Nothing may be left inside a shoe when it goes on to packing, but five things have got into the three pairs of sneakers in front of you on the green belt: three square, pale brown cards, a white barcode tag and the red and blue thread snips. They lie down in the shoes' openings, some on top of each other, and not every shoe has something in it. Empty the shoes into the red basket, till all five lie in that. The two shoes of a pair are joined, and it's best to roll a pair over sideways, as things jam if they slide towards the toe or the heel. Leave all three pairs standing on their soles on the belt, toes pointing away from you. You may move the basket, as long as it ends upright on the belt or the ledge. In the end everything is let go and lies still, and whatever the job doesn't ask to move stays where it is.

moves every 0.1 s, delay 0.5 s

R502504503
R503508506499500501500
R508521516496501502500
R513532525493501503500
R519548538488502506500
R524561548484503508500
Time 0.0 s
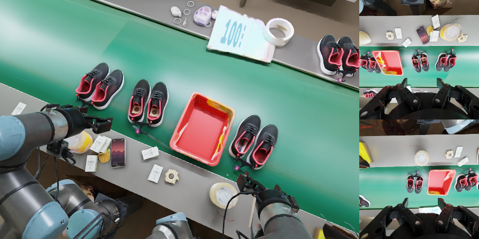C572 R563654253519588544408499540088 L437653304520587545408501539088

R528572556480503510500
R531578561476504512500
R532582564473504513500
R532584566471505514500
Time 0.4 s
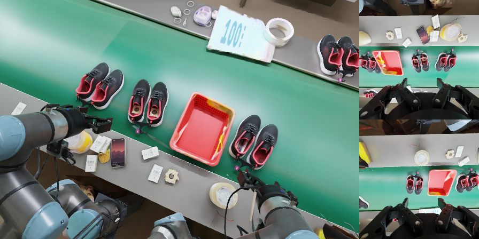C572 R565658256517589542409499540088 L437653304520587545408501539088

R532585566470505515500
R532586566469505515500
R531588564470505515500
R530590562470505515500
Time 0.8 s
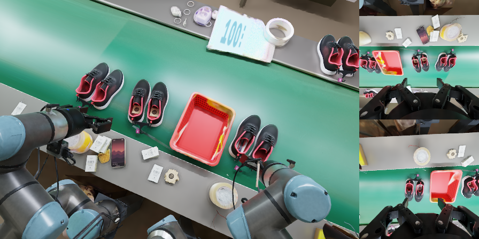C572 R572677270509597524410498544088 L437653304520587545408501539088

R528593557473504513500
R525595552475504512500
R520590541481503509500
R515584531486502507500
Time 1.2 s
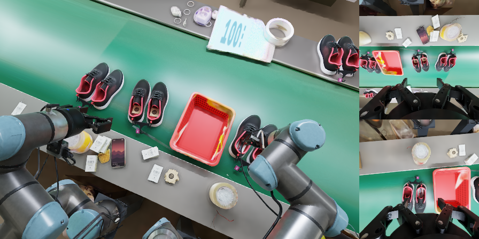C572 R580697286497600500412498548088 L437653304520587545408501539088

R509567520491501504500
R505552512495501503500
R503533506
R502520504
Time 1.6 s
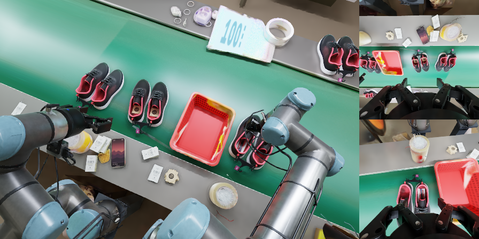C572 R586716298487597480414499551088 L437653304520587545408501539088

R501510502
R500505501
R500503501
hold
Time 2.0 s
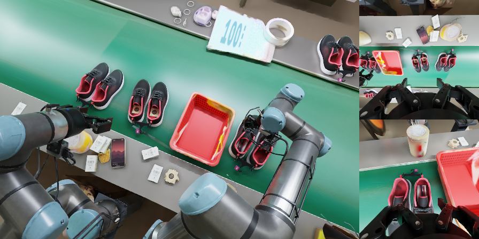C572 R589733304482594471415500552088 L437653304520587545408501539088

hold
hold
hold
hold
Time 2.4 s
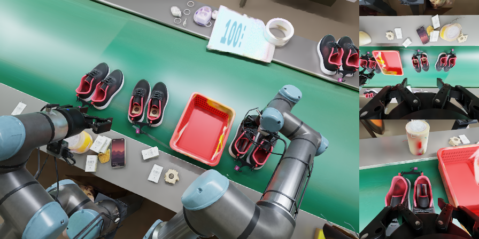C572 R589736304482594471415500552088 L437653304520587545408501539088

hold
hold
R500503502
R501506503
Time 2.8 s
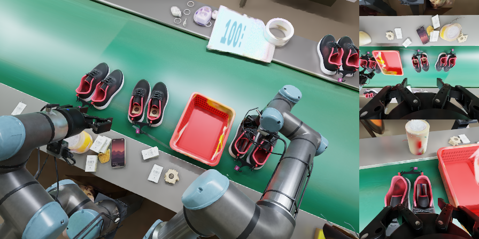C572 R589737304482594471415500553088 L437653304520587545408501539088

R501515505
R501522506
R501528506
R501531504
R500529502
R500524501
R500517500
R500512500
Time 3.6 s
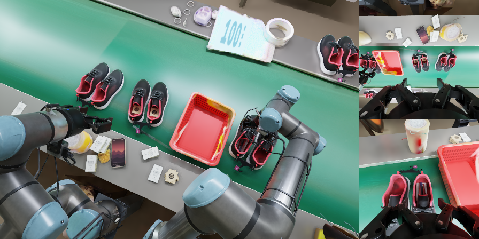C572 R589740305482594471415500553088 L437653304520587545408501539088

R500507500
R500504500
R500502500500499500460
R500501499500499500460
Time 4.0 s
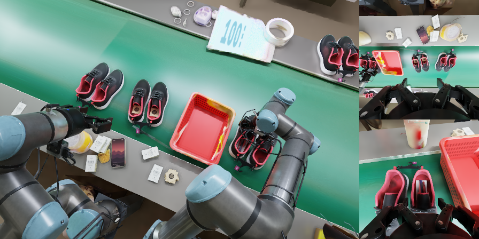C572 R589746306482594471415500553088 L437653304520587545408501539088

R500501499500499500460
hold
R500500500500500500460
R500500500500500500460
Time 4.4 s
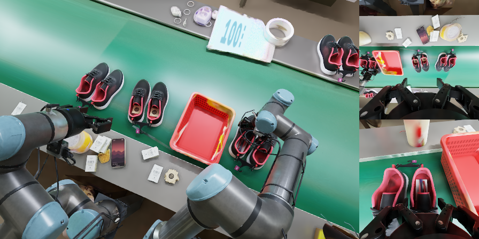C572 R589749306482594471415500553088 L437653304520587545408501539088

R500500500500500500460
hold
hold
hold
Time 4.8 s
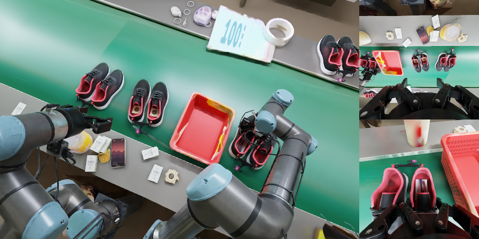C572 R589749306482594471415500552075 L437653304520587545408501539088

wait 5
R500497500
R500494500
R500483500
R500472499
R500446500
R501422501
R497401500500501499490
R493387499500503499490
R476385498501510500490
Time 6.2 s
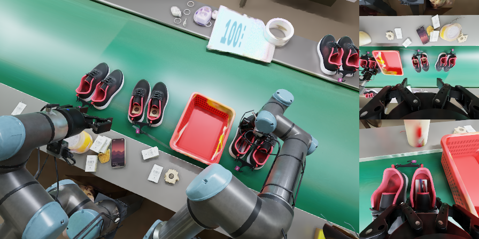C572 R589748306482594471415500552075 L437653304520587545408501539088

R459388498502517501490
R437405509507522507490
R420420520511525513490
R410439538518524519490
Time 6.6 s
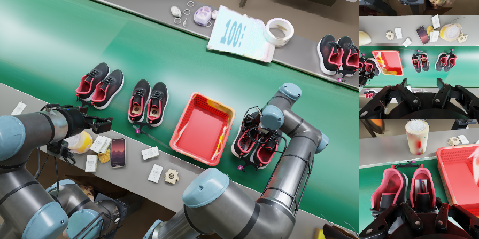C572 R589730306482594470415500552074 L437653304520587545408501539088

R405452553524522524490
R406463564529519527490
R410470573533517529490
R421476570533514527490
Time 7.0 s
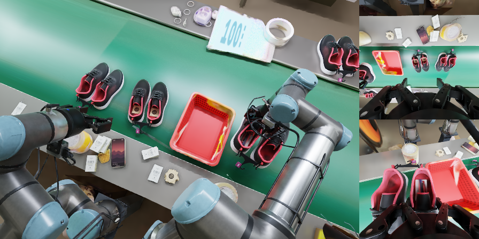C572 R578705307475594476423496563074 L437653304520587545408501539088

R432480566532511525490
R448484552527508519490
R462487539521506515490
R476491525514504510490
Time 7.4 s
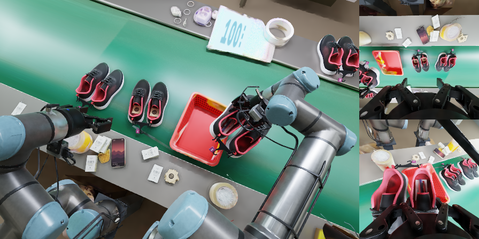C572 R555695320454589501439468572074 L437653304520587545408501539088

R486493514509502506490
R493495507505501503490
R496496504
R498496502
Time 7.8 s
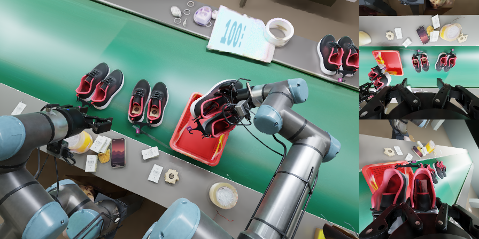C572 R540691335439575526454440565074 L437653304520587545408501539088

R499496501
R499497500
R500497500
hold
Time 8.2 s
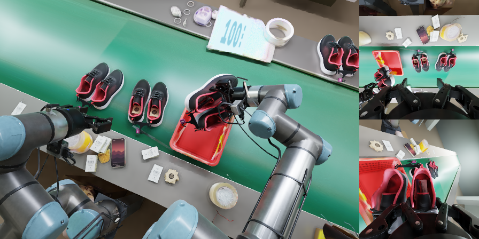C572 R537691338436570532458433562074 L437653304520587545408501539088

hold
hold
hold
R497500504502501501490
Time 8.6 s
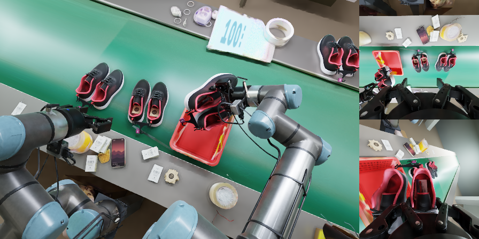C572 R536690338436570533459433561074 L437653304520587545408501539088

R494500508504501503490
R483499518512502508490
R474498527518502512490
R462497535530502520490
R454496540539501525490
R454497536548500531490
R458496530553499535490
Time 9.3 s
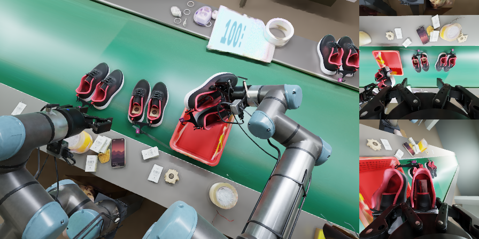C572 R536689339436568535459431560074 L437653304520587545408501539088

R471495515557499537490
R485494503559499538490
R500489486557500537490
R509484472555500535490
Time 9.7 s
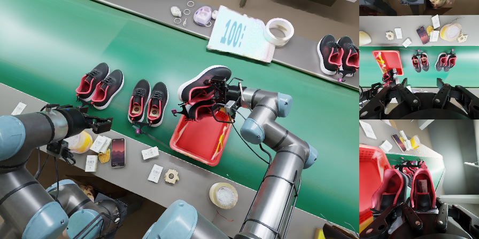C572 R526689349427545551474412540074 L437653304520587545408501539088

R515474464546500530490
R519467462539500526490
R520463464531500521490
R519462467526500517490
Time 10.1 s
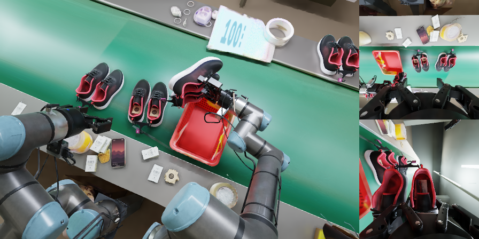C572 R520687354420501560499400501074 L437653304520587545408501539088

R518464470522500514490
R517466472519500513490
R517469472518500512490
R517470473517500511490
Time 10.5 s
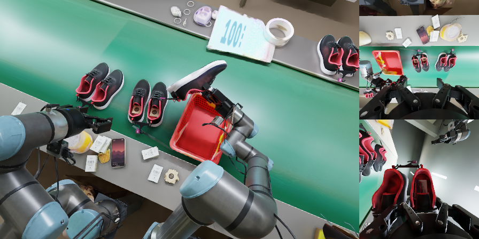C572 R523680346427454550527413459074 L437653304520587545408501539088

R517472472516500511490
R518473472516500510490
R518475471516500510490
R518477471516500510490
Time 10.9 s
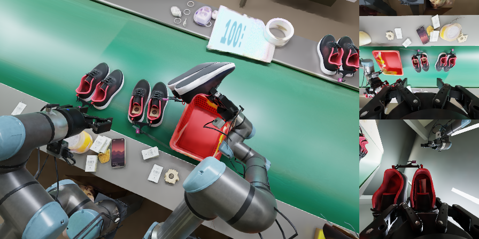C572 R527672340432439541535424445074 L437653304520587545408501539088

R517480473514500509490
R516483476513500508490
R512488481510500506490
R509492485507500505490
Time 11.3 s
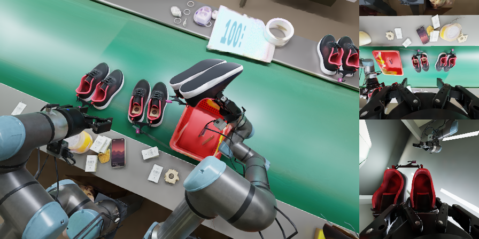C572 R532664333439427531543437435074 L437653304520587545408501539088

R506496490504500503490
R504498494502500502490
R502500497
R501501498
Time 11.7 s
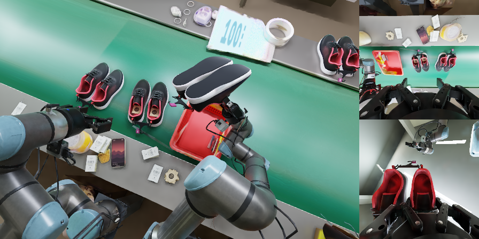C572 R536658327445419522547449428074 L437653304520587545408501539088

hold
hold
hold
hold
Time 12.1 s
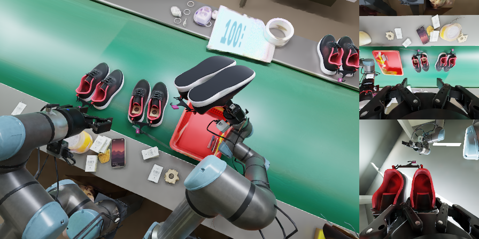C572 R537657325447417519548452426074 L437653304520587545408501539088

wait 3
R498502505498500499490
R495504509496500497490
R488513521490500493490
R481522531484500490490
R472538544476499485490
R466551553470499480490
R462565558464499477490
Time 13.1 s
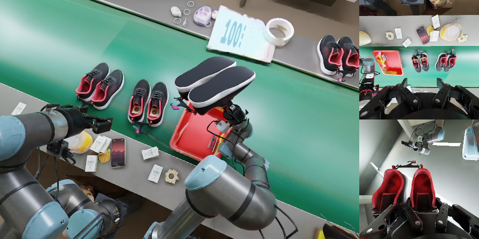C572 R537658325447418519548452426074 L437653304520587545408501539088

R462576559460500474490
R465567554456500471490
R468556549453500470490
R476539537448500467490
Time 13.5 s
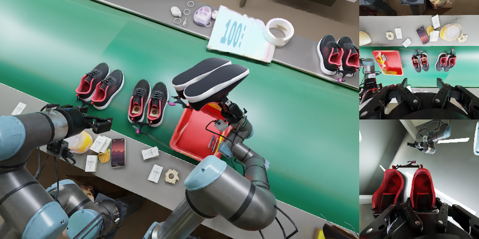C572 R533663331441425529544440433074 L437653304520587545408501539088

R483526526444500464490
R499515508441500462490
R513509494439500461490
R532506474439500461490
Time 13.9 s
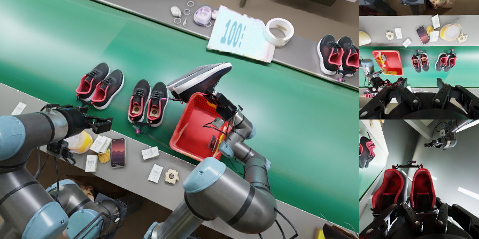C572 R524679345428451549528415456074 L437653304520587545408501539088

R546503458440500461490
R558503441443498462490
R566503429446496463490
R573504420450493465490 L500504503
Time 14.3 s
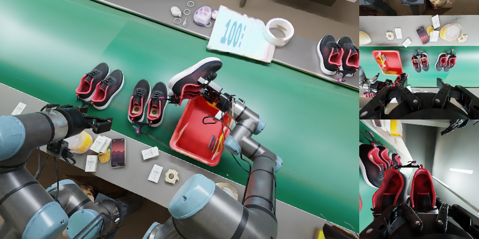C572 R520688354420506560497400506074 L437653304520587545408501539088

R577505414453490467490 L501508506499500500500
R582508414457488468490 L502521516496499501500
R585512415460486469490 L504533525493498502500
R591517421464484470490 L505549537487497504500
